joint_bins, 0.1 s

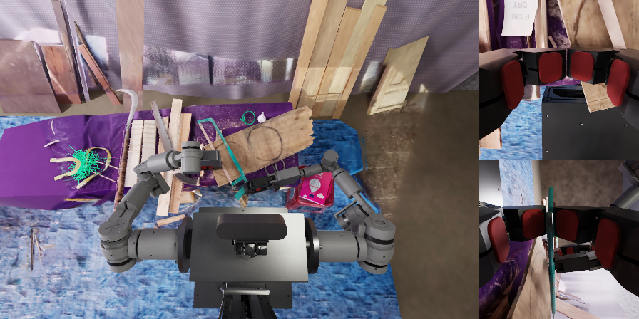R joints 123 -74 42 54 128 -80 -16, 242 13 102, -27 96 -3, 4 4 100, 2. L joints -133 -91 156 -113 -41 123 -89, 369 198 43, 9 -1 -100, 0 -100 1, 1. Camera 31 31 1295, 29 0 -96, 1 -100 1

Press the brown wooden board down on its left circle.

127 131 130 130 129 127 126 0 128 125 127 131 129 128 129 0
